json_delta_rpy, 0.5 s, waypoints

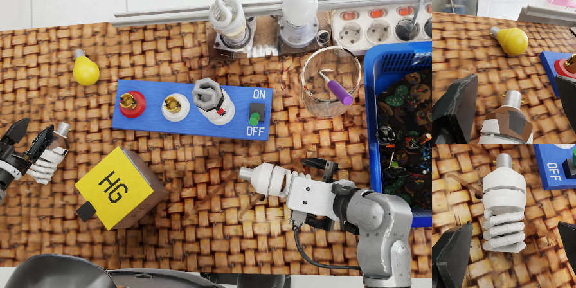R 191 -200 81, 27 64 -72, 96 -22 16, 73. L 291 292 90, 87 -33 -38, -23 -93 28, 67. Camera 145 -202 853, 15 19 -97, 4 -98 -18

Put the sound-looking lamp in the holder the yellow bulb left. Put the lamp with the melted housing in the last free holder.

{"right": {"position": {"x": 0.2, "y": 0.2, "z": 0.1}, "rotation": {"roll": 0.1, "pitch": 0.0, "yaw": 0.0}, "grip": 0.90}, "left": {"position": {"x": -82.5, "y": 25.2, "z": -12.1}, "rotation": {"roll": 2.1, "pitch": 4.4, "yaw": -12.4}, "grip": 0.86}}
